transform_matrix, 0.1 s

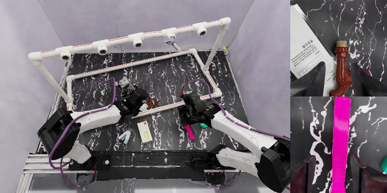R 200 -188 59, 42 14 -90, 29 -96 -1, 44. L 328 62 104, 87 0 -49, 28 -83 48, 33. Camera -121 22 852, 51 1 -86, 0 -100 -1
right matrix: 0.858 0.290 0.424 0.200 0.256 -0.957 0.137 -0.188 0.445 -0.009 -0.895 0.059; gripper: 0.044
left matrix: 0.408 0.278 0.870 0.328 0.558 -0.830 0.003 0.062 0.723 0.483 -0.494 0.104; gripper: 0.033

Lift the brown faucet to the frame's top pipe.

right matrix: 0.780 0.520 0.349 0.187 0.460 -0.853 0.245 -0.186 0.425 -0.031 -0.905 0.096; gripper: 0.045
left matrix: 0.420 0.253 0.872 0.355 0.551 -0.834 -0.024 0.031 0.721 0.491 -0.490 0.088; gripper: 0.032
